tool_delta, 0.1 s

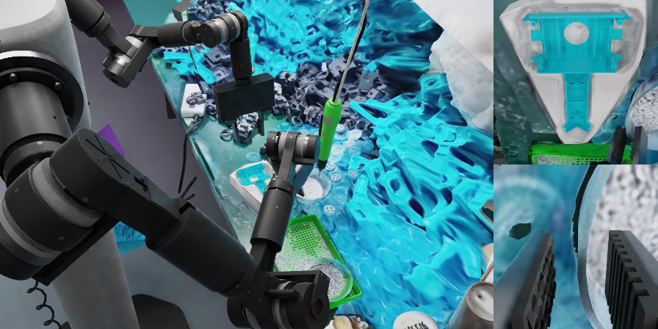R 126 989 910, 25 91 33, 55 -41 72, 18. L 6 883 1027, 10 97 -20, 92 -1 40, 59. Camera 1026, 0 69 72, 100 0 0

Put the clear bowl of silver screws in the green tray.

R500500503501500500482 L500500500500500500501
